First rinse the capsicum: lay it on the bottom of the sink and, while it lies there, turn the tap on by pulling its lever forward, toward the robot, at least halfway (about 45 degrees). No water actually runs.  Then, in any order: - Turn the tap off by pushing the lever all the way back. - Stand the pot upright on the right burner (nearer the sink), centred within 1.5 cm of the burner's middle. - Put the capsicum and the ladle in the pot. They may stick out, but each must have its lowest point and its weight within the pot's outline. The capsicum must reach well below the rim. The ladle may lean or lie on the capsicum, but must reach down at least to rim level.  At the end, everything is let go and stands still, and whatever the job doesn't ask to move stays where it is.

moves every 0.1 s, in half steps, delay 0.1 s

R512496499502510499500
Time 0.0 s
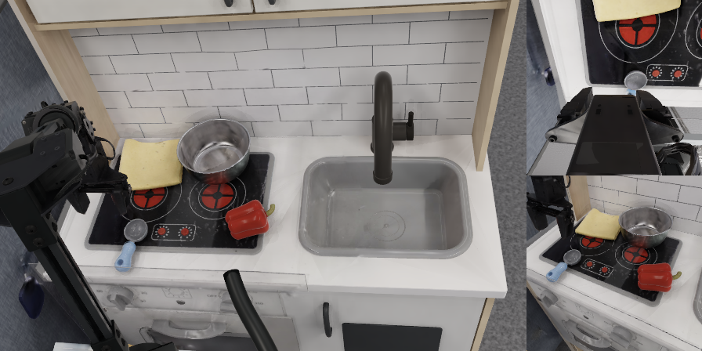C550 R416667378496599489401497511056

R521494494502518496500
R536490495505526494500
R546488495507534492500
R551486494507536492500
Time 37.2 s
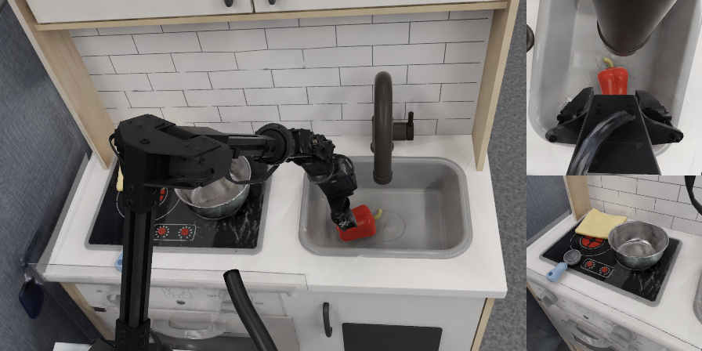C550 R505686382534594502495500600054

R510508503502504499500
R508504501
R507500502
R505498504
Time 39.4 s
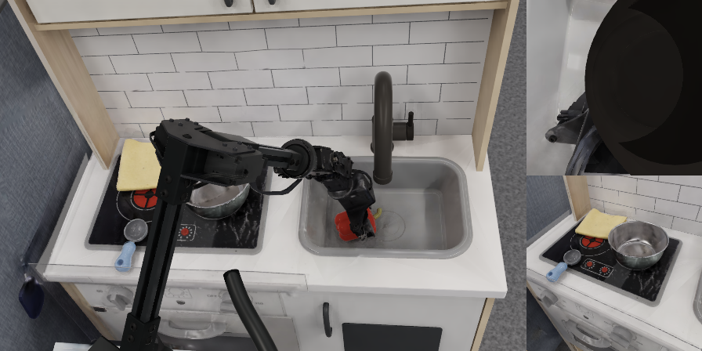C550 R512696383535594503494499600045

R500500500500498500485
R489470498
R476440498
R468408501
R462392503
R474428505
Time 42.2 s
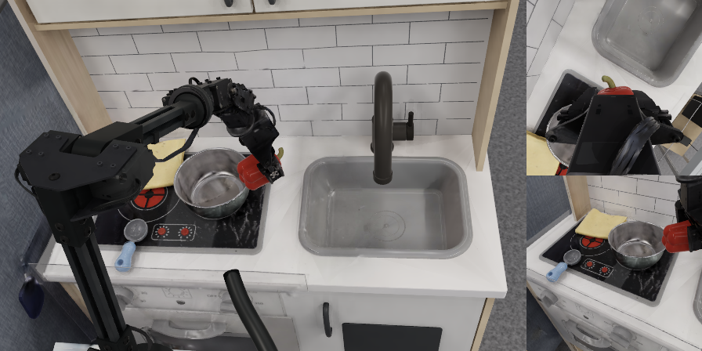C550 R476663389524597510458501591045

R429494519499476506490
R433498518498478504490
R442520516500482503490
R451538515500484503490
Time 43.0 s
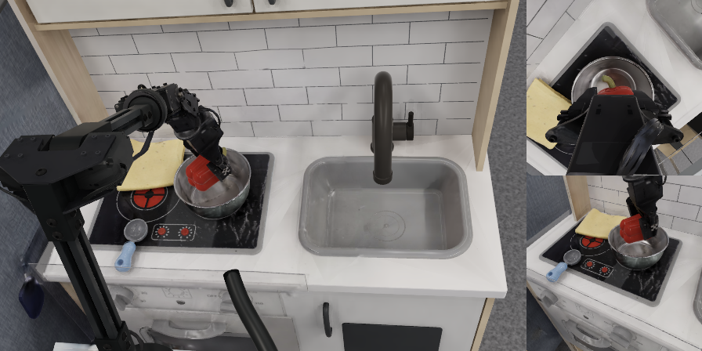C550 R457669394517598514439499579045

R498536501
R498522501
R501520502
R502522503
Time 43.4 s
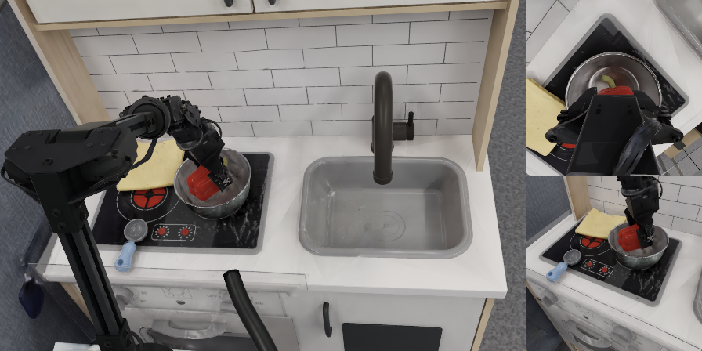C550 R456673394516598514439499580045

R501524502
R501524502
R502524503
R503522500
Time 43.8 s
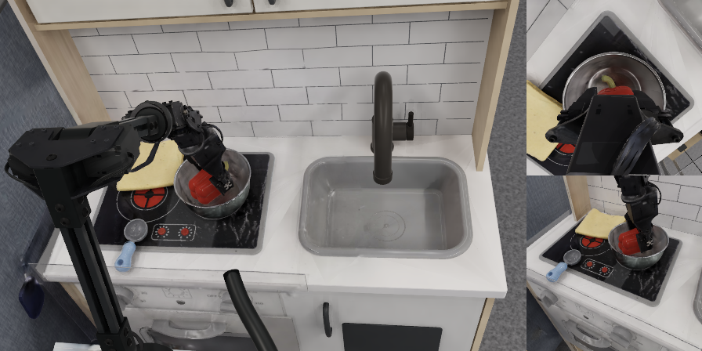C550 R456676394516598514439498580045

R503516500
R501512502
R502508503
R502508503
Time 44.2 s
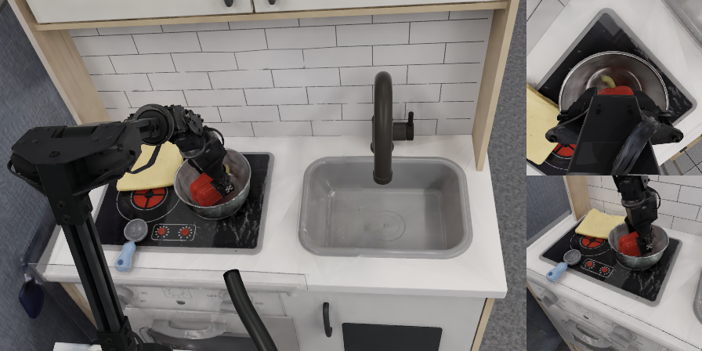C550 R456677394516598514439499580045

R502508503
R502508503
R501504502
hold
hold
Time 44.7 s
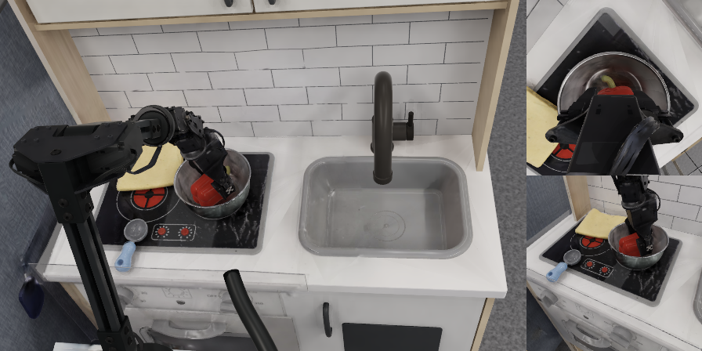C550 R456678394516598514440499580045

hold
R500502500500502500514
R500502500500502500508
R500500500500500500506
hold
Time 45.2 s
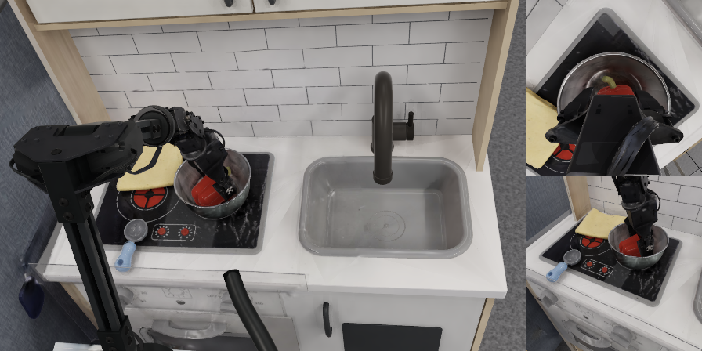C550 R456678394516598514440499580052

hold
hold
R500474500
R500446500
R488428491500494500500
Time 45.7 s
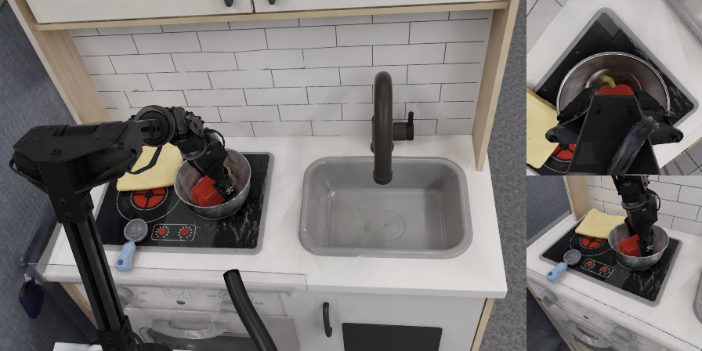C550 R456677393517598512440500580052

R480416487503488500500
R461436475504480499495
R448458461504474499495
R450472460503474500500
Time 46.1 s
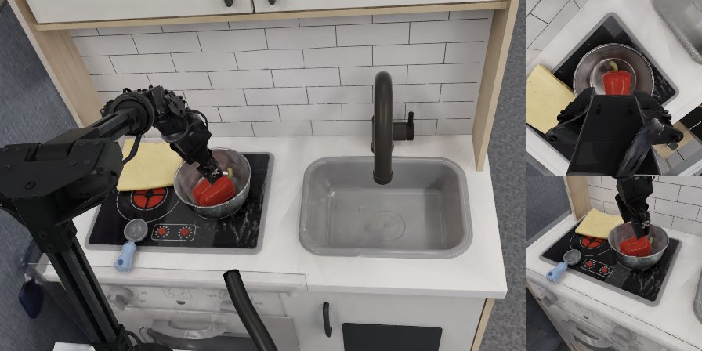C550 R452665390517597516433499574050

R447482460503474500500
R442490453502470499500
R449492463503474500500
R446498465504474502493
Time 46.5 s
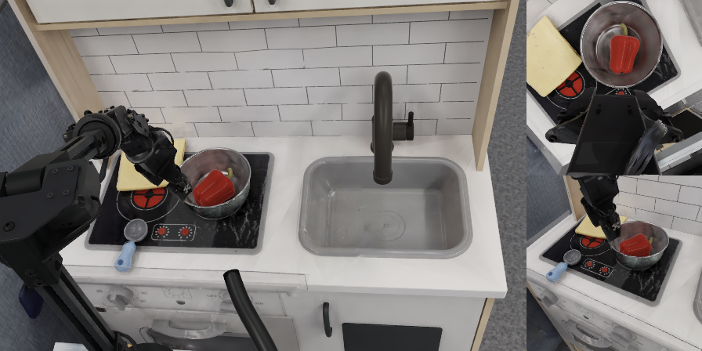C550 R441663382514597518421500562048

R444506459504470499493
R451506462502472499500
R452512466503472500495
R452520466504474499500
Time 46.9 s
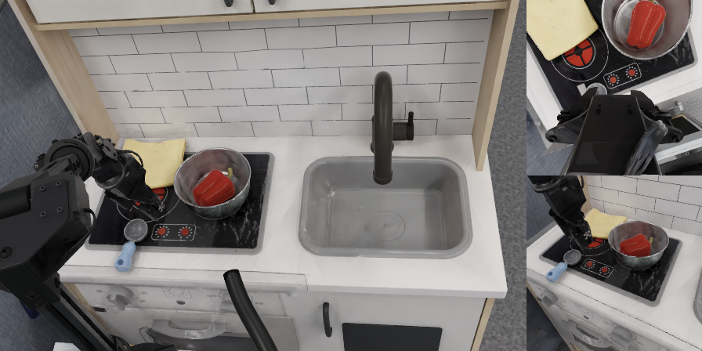C550 R431665375510597521412499547041

R452520466503474498500
R469510479503484500500
R482516489501490502500
R486522495501494502500
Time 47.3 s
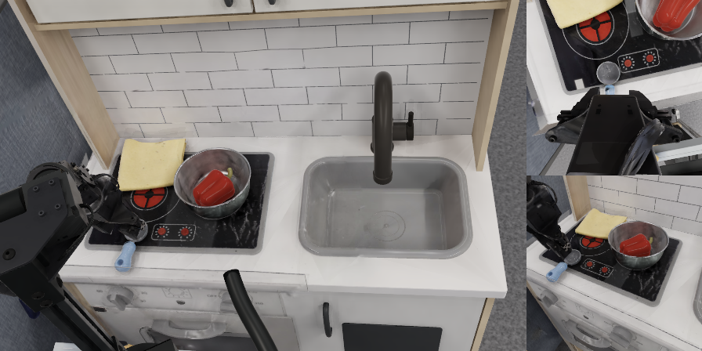C550 R424669370508597524406499533038

R488524494500494500500
R491526492499494498500
R492522493
R494518495499496498500
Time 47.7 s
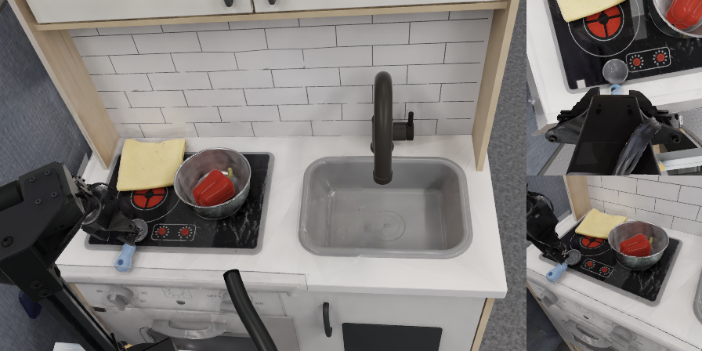C550 R421673369506596526405498530038

R495516494
R495516494497496500500
R495516494
R498514494
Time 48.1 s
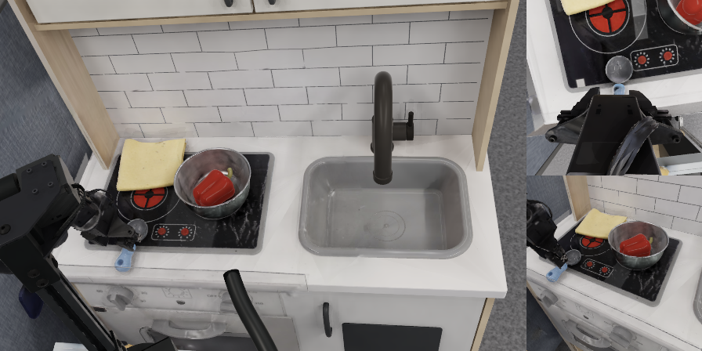C550 R420676369506596526404498527038

R499508496
R500502497
hold
hold
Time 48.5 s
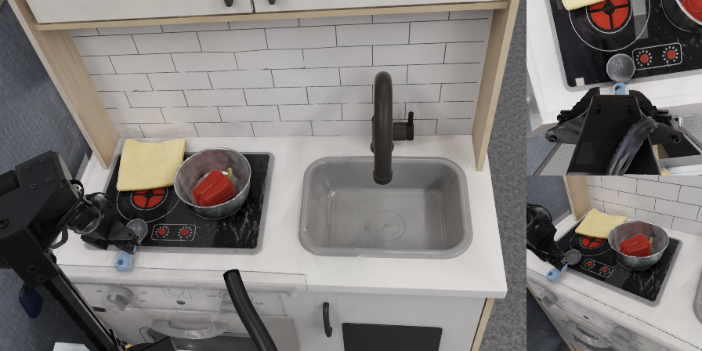C550 R420677369506596526404498527038

hold
R511514494500496500500
R521530492499492498500
R522532496
R511528502
R509520506
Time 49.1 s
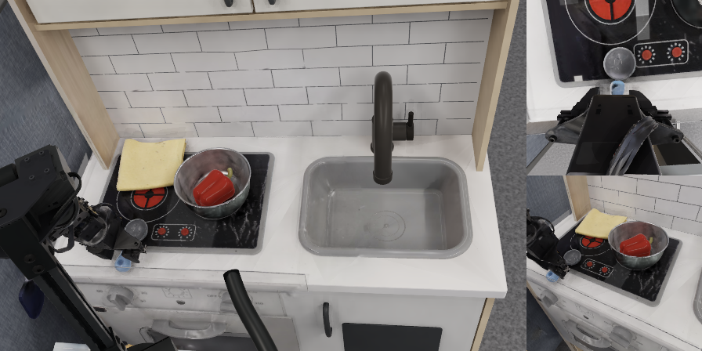C550 R420681367504596526402499521038

R508514504
R508506504500504500467
R507502502501504502467
R504502502500504500481
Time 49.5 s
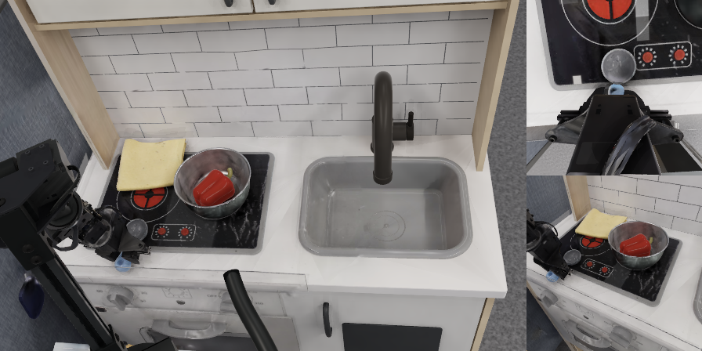C550 R421683368505596526402499520023

R504502502500504500485
R504502502500502500485
R503502500500502500485
R503476498
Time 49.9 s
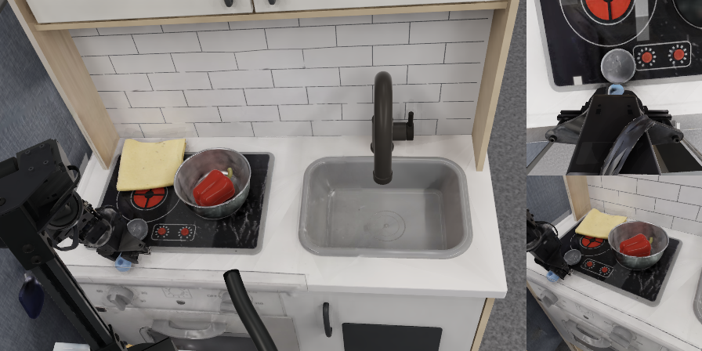C550 R421683368505596527402499521022

R505448494
R512422506
R516404525
R514438519
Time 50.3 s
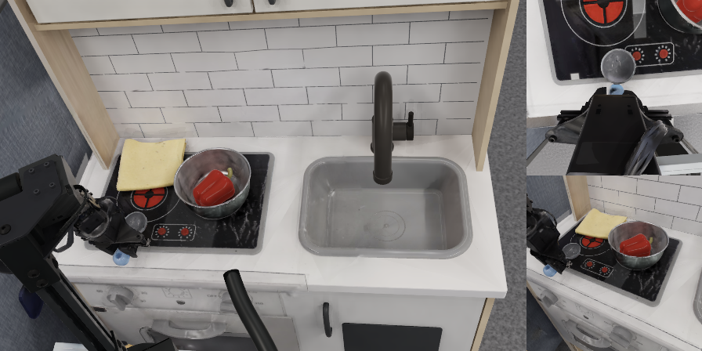C550 R423675367507597523402502521022

R505470514505502504490
R501488502
R500490500
R500488503
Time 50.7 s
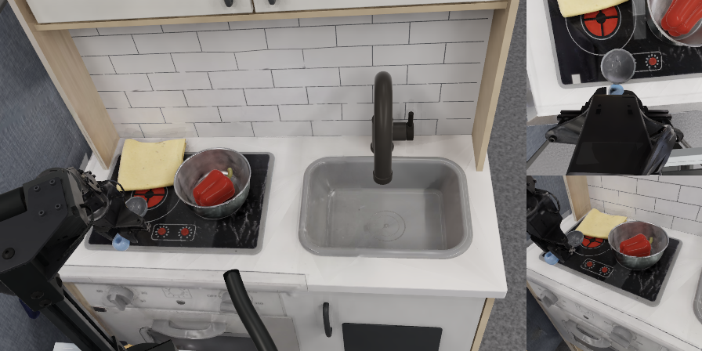C550 R425671369506597524402501521022

R500488503
R500492503
R500496500
R500498500
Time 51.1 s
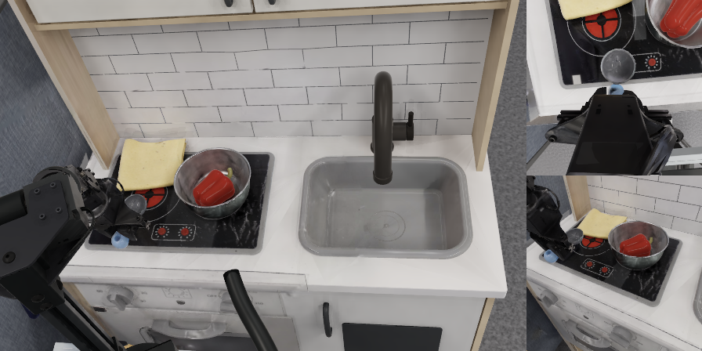C550 R425669369506597525402500521022

hold
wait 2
R510494507496492498490
R521490514490482497490
R532486523488478497490
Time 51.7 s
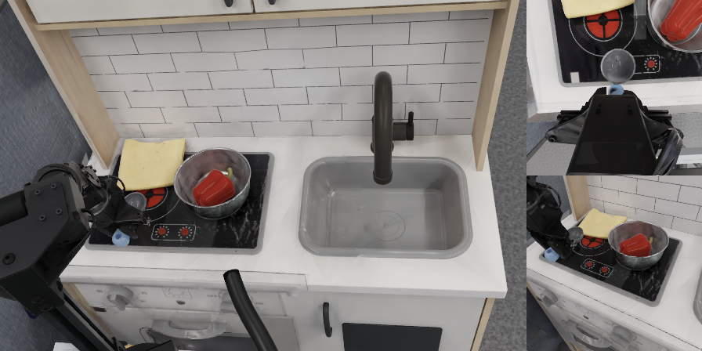C550 R425668370505597523401502515022

R539486525484474495490
R543488527481474494490
R546492528478474494490
R546494528479472496490
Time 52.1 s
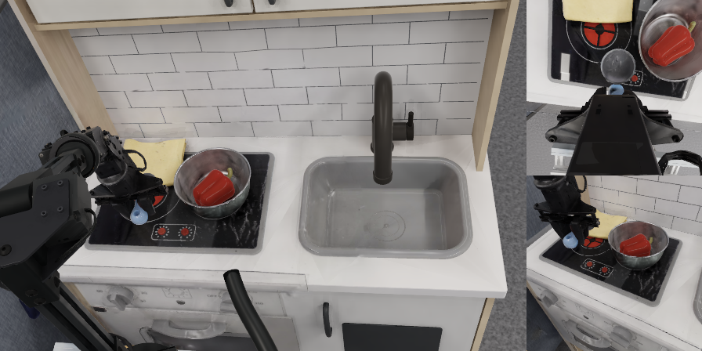C550 R433664375505599514401506492022

R543494527479472496490
R545496526480474493490
R543498527480472493490
R543500527480470493490
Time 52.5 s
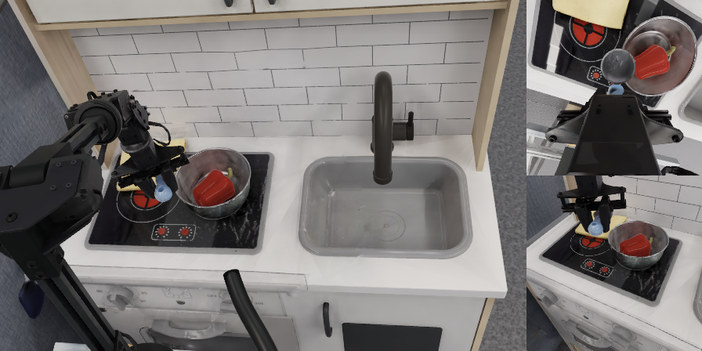C550 R441660380507600500406507466022

R543502527480470493490
R543510527478470494490
R542514529478470494490
R538524527480474493490
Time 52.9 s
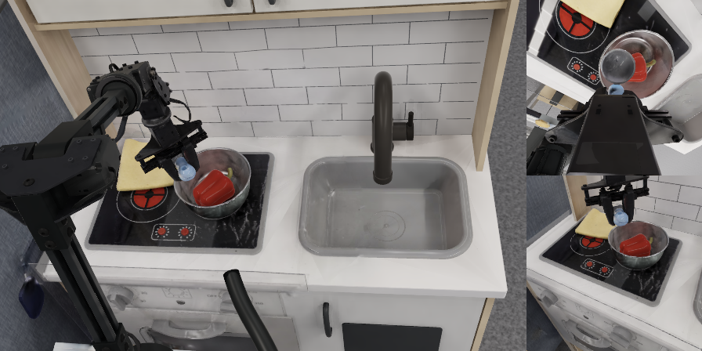C550 R448659385512599491416505446022

R530528523484478495490
R523528518486482495490
R514530509492492496490
R508530504493498498490
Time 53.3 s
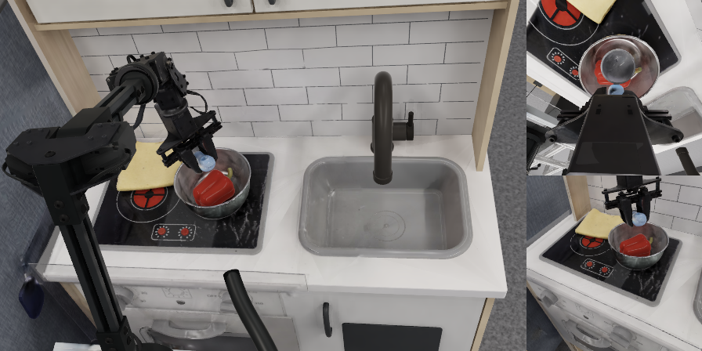C550 R454663390517597484425502434022

R504526505
R504524505
R502524503499496498490
R502524503
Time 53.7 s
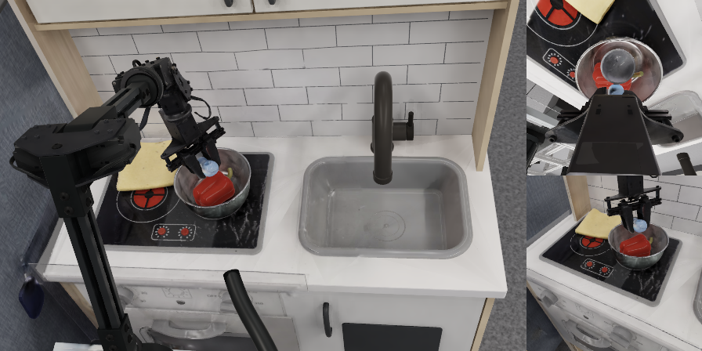C550 R454666390517597481425500434022

R504524505
R502520503
R501514502
R503510500
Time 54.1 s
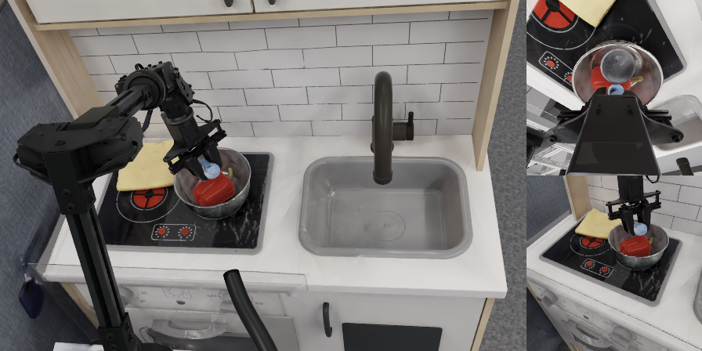C550 R454668390517597481426500433022

R504510502
R503510500
R503510500
R501508502
R500504500
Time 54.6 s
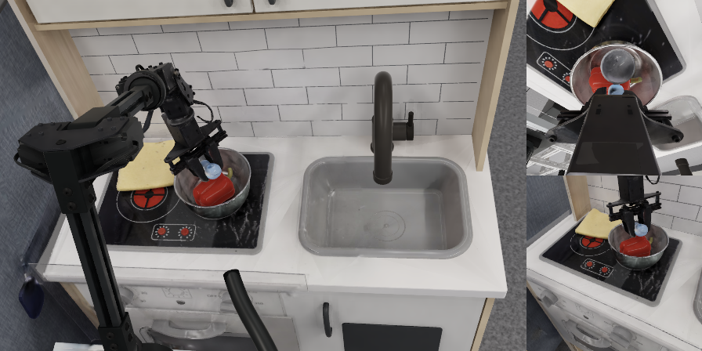C550 R454669391518597482426501433022

hold
hold
hold
R500500500500500500517
R500502500499500498517
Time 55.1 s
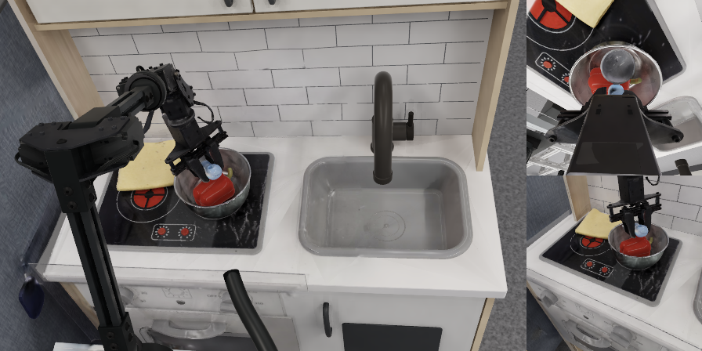C550 R454669391518597482426501433023

R500500500500500500513
hold
hold
hold
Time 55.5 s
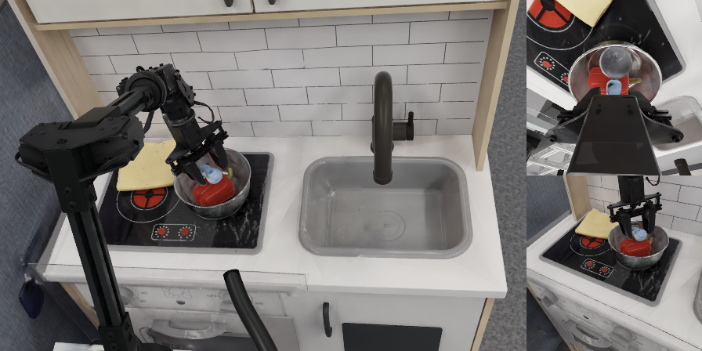C550 R455669391519596482426501432037

hold
R497476500
R495452496
R478444474510500510500
R461440459520498517500
R465454461519498516500
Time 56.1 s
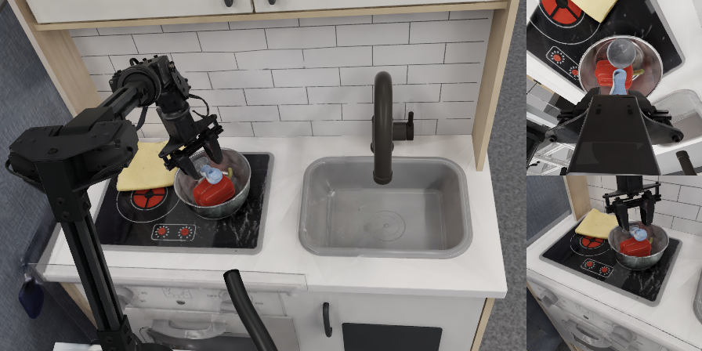C550 R453663388515598484426501433037

R477470472514498509500
R483480480509500506500
R485484484508500507500
R486488488506498505500
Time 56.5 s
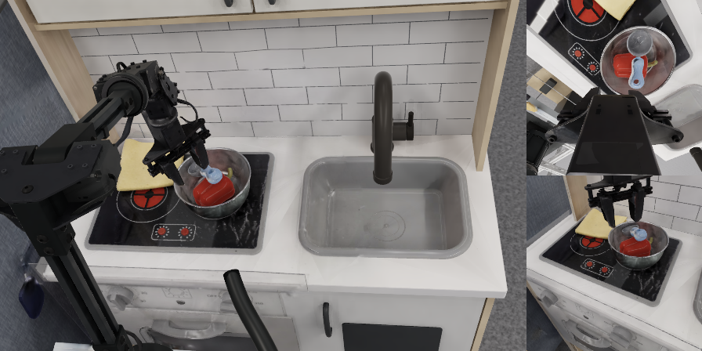C550 R449658382508599492425501434037

R487488490505498504500
R484488489506498505500
R484488489506498505500
R484490489505498504500
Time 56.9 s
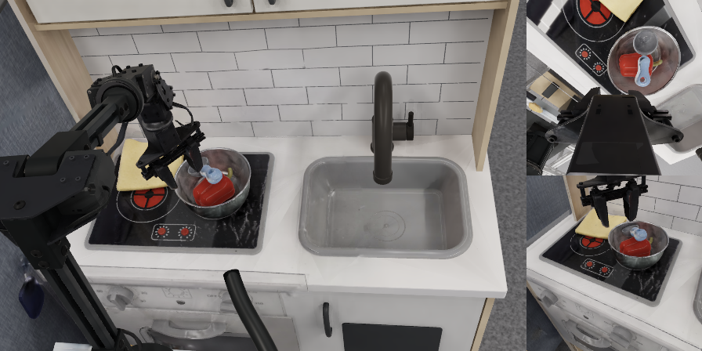C550 R448656380506600495424501434037

R488492494
R490494497
R494496499
R493496500
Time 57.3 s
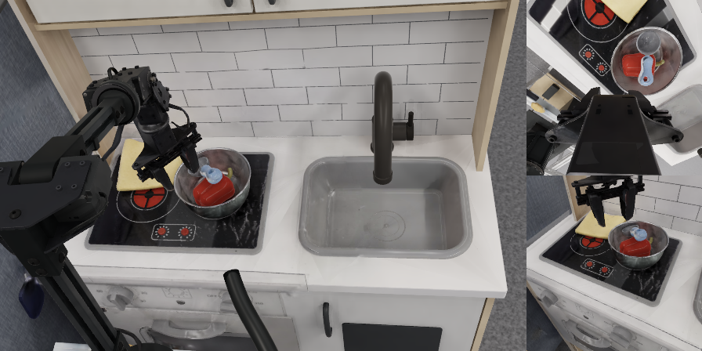C550 R447655379505600497425502434037

R493496498
R496498498
hold
hold
hold
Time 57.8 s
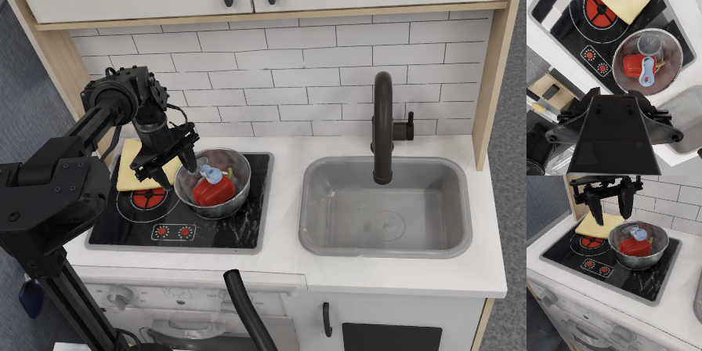C550 R446655379505600497425502434037

hold
hold
hold
hold
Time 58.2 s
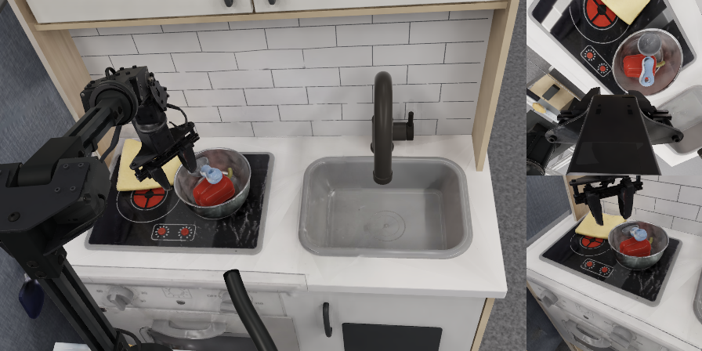C550 R446655379504600497425502434037

hold
hold
hold
hold
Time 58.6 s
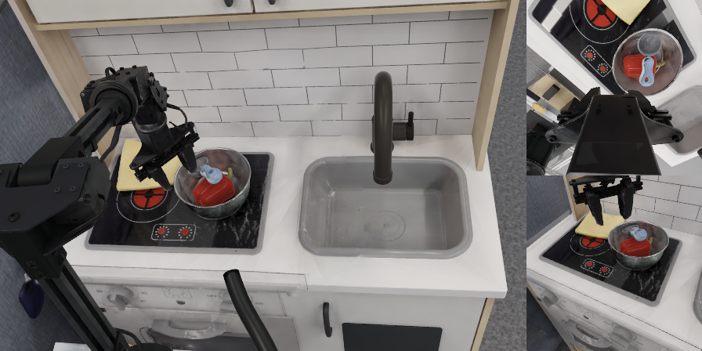C550 R446655379504600497425502434037

hold
hold
hold
hold
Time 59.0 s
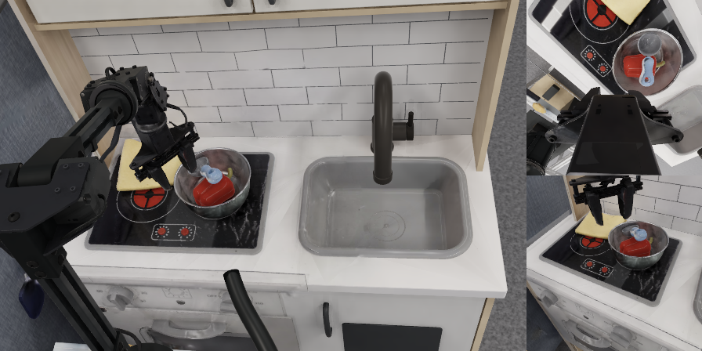C550 R446655379504600497425502434037

done
